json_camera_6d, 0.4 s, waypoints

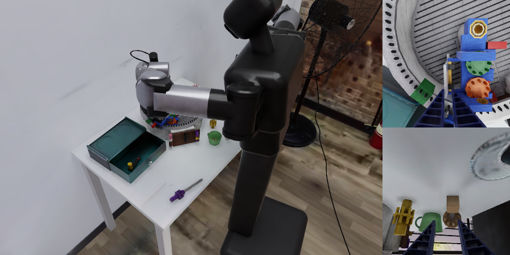R 207 -53 1477, -25 96 15, 94 28 -19, 34. L -149 -73 1375, 1 50 86, 100 5 -4, 13. Camera 1044, 1 -72 -70
{"right": {"position": [0.207, -0.053, 1.477], "rotation": [0.228, -0.094, 0.969, 0.941, 0.277, -0.195], "gripper": 0.034}, "left": {"position": [-0.149, -0.073, 1.375], "rotation": [0.059, -0.863, 0.501, 0.998, 0.045, -0.038], "gripper": 0.013}}

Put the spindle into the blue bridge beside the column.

{"right": {"position": [0.216, -0.046, 1.483], "rotation": [0.245, -0.065, 0.967, 0.945, 0.237, -0.224], "gripper": 0.034}, "left": {"position": [-0.149, -0.074, 1.375], "rotation": [0.059, -0.863, 0.501, 0.998, 0.045, -0.039], "gripper": 0.012}}
